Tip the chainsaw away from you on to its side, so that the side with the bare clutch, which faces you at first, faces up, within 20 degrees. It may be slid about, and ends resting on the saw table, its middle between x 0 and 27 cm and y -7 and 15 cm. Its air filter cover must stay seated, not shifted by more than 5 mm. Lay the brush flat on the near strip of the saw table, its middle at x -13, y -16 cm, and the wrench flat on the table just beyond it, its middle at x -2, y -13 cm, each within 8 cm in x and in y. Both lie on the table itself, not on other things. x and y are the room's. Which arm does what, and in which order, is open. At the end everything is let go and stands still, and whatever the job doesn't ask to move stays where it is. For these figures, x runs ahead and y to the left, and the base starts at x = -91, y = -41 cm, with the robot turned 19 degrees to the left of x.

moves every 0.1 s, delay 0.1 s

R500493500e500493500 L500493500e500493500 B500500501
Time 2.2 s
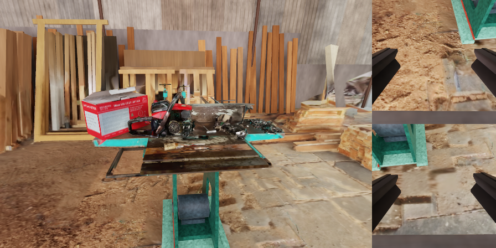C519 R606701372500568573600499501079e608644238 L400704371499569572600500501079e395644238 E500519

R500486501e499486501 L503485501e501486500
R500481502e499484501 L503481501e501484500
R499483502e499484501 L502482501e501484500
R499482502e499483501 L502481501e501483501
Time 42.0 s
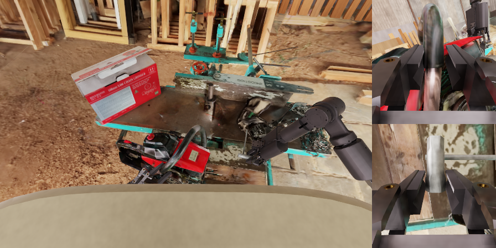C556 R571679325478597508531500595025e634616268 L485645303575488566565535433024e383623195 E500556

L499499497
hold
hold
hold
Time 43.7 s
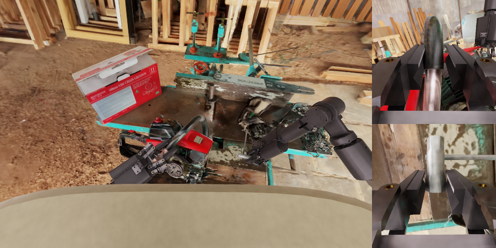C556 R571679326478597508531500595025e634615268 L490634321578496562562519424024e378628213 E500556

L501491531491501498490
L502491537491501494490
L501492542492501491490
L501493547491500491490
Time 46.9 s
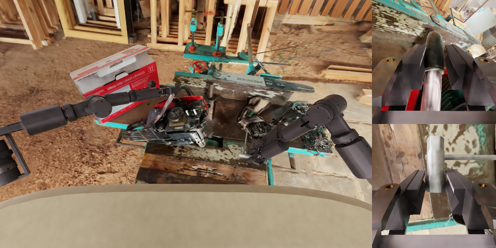C556 R571677326478597507531500595025e634615269 L491646396577536552562438452023e377595301 E500556

hold
R493501489 L499500501500499499528
R486501479500498500500 L499500501500499499528
R477503466500495499500 L499498502499499499525
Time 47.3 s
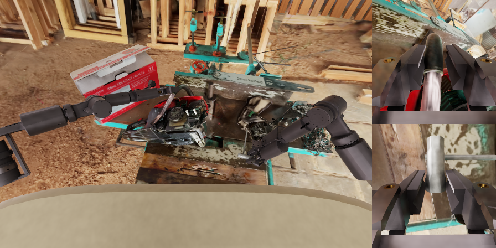C556 R569677323478597508531499595025e634615268 L490645397577534554562438451034e377596301 E500556

R500500500500500500500 L500500500500500500507
R500500500500500500500 L500500500500500500500
R494500491
R496501494 L500504498
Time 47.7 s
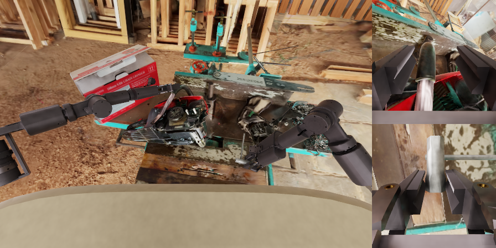C556 R566677318478597507529499596025e633617267 L491642398577532555561438450049e377595301 E500556

L499505498
L499505498
L499506498
L498506499
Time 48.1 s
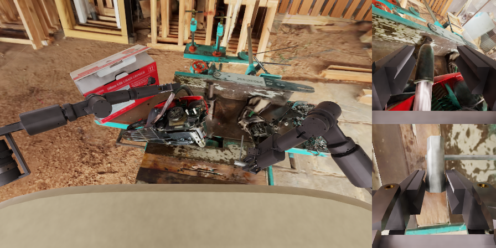C556 R565677317478597507528499596025e633617266 L491641399577532555561438450049e377595301 E500556

L499504499
L500502499
hold
hold
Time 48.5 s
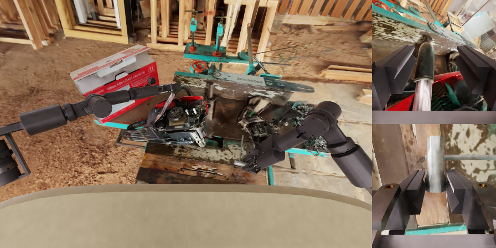C556 R565677317478597507528499596025e633617266 L491642398577532554561438451049e376596300 E500556

hold
L491497494
L483493488
R492501489500499500500 L475489483e479526469
R485502479500498500500 L470488478e475525465
R476503465500496500500e496505494 L468485478
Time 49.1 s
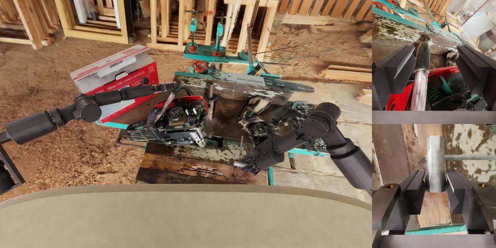C556 R563678314478597507528499596025e632618266 L484637392578532554560437450049e369600294 E500556

R470504456500495500500e494506493 L468480479
R461505458500494501500 L474482483
R453507463500495501500 L481486487
R446507479500496500500e453515503 L490493494e493501492
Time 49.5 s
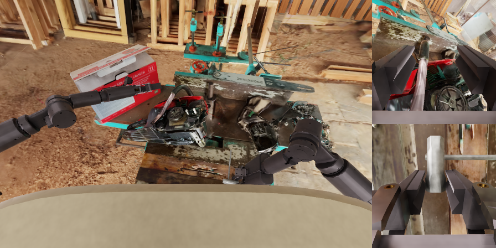C556 R548680297477597505521500598025e627620265 L472628384578532554560437451049e358601285 E500556

R440508492 L497500499
R438508501
R438508505
R459517506
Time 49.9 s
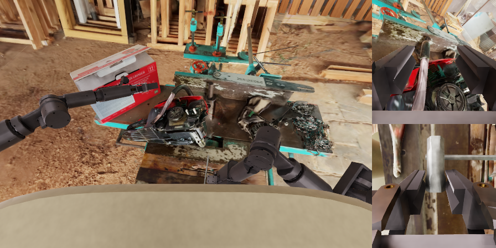C556 R523684294477597505519500598025e606624267 L470627384577532555561438450049e356601283 E500556

R480527505
R494525502
R499517500
R500508500
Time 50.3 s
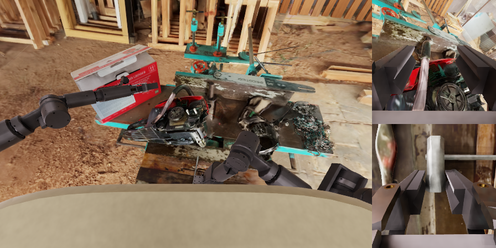C556 R515693297477597505519500598025e598625266 L470627384577532555561438450049e356601283 E500556

hold
R500500500500499500520
R500500500500500500520
R500500500500500500515
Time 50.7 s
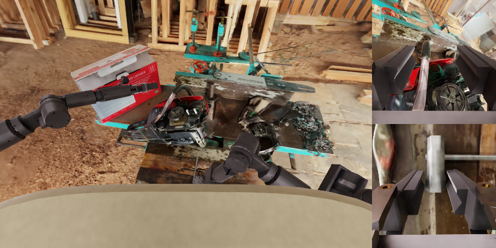C556 R515694297477597505519500598034e598625265 L470627384577532555561438450049e356601283 E500556

hold
hold
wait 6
R500490500
R500479500
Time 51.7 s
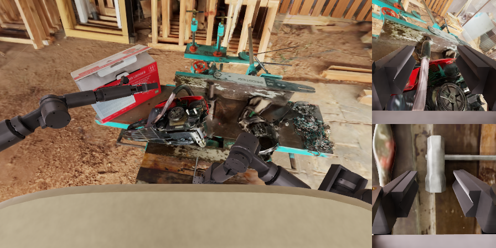C556 R515693297477597505518500598043e598625266 L470627384577532555561438450049e356601283 E500556

R509472500
R518467499
R531476499
R539485499
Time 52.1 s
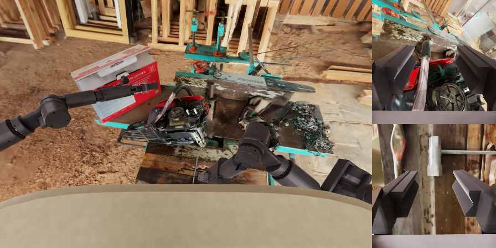C556 R521681296477597505518500598043e601624269 L470627384577532555561438450049e356601283 E500556

R535490499
R527493499
R514497499e517494505
R504500500e507495506
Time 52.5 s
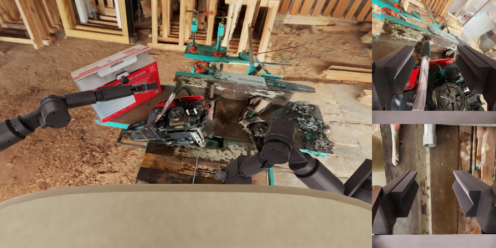C556 R533677295477597505518500598043e612622269 L470627384577532555561438450049e356601283 E500556

hold
hold
hold
hold
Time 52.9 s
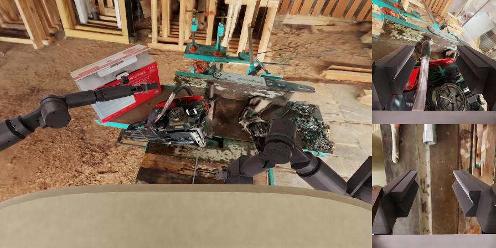C556 R534677295477597505518500598043e614621270 L470627384577532555561438450049e356601283 E500556

hold
hold
hold
hold
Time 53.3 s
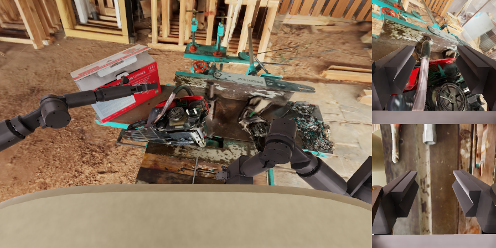C556 R534677295477597505518500598043e614621270 L470627384577532555561438450049e356601283 E500556

hold
hold
hold
hold
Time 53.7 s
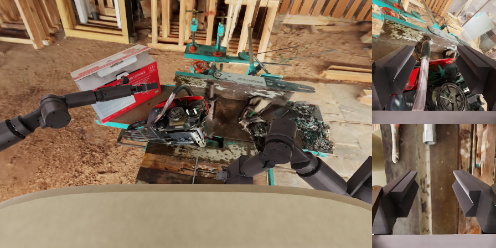C556 R534677295477597505518500598043e614621270 L470627384577532555561438450049e356601283 E500556

hold
hold
hold
hold
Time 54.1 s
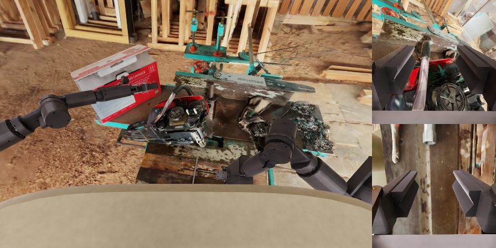C556 R534677295477597505518500598043e614621270 L470627384577532555561438450049e356601283 E500556

done
